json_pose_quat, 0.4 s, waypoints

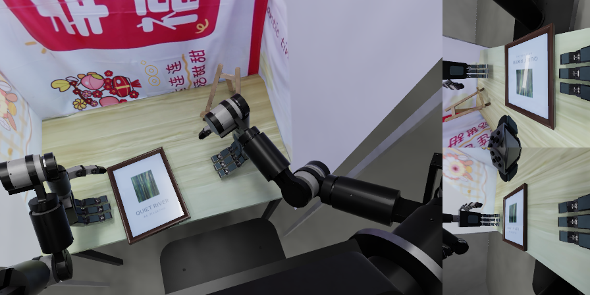R 465 -33 142, -5 99 -14, 59 14 80, 114, tips -112 -40 144, -161 -173 131, -136 -195 131, -109 -214 123. L 424 340 136, 26 -91 -32, -64 9 -77, 114, tips -112 42 144, -161 174 130, -136 197 130, -109 215 122. Camera 11 40 1060, 43 -12 -90, -26 -97 0
{"right": {"position": [0.465, -0.033, 0.142], "rotation": [0.219, -0.219, -0.723, -0.617], "gripper": 0.114, "thumb": [-0.112, -0.040, 0.144], "index": [-0.161, -0.173, 0.131], "middle": [-0.136, -0.195, 0.131], "ring": [-0.109, -0.214, 0.123]}, "left": {"position": [0.424, 0.340, 0.136], "rotation": [0.101, 0.355, -0.732, 0.572], "gripper": 0.114, "thumb": [-0.112, 0.042, 0.144], "index": [-0.161, 0.174, 0.130], "middle": [-0.136, 0.197, 0.130], "ring": [-0.109, 0.215, 0.122]}}

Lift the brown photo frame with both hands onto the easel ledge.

{"right": {"position": [0.465, -0.026, 0.124]}, "left": {"position": [0.422, 0.330, 0.113], "rotation": [0.097, 0.358, -0.741, 0.560], "thumb": [-0.111, 0.042, 0.144], "middle": [-0.135, 0.196, 0.130]}}
